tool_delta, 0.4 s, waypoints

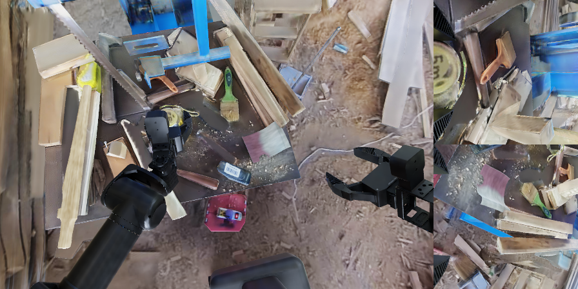R 306 601 120, -43 71 56, 79 0 61, 94. L -143 681 285, -7 51 86, 100 1 8, 83. Camera 755, 0 96 26, 100 0 0

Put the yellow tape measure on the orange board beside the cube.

R500500500500500500501 L457391417521501487476
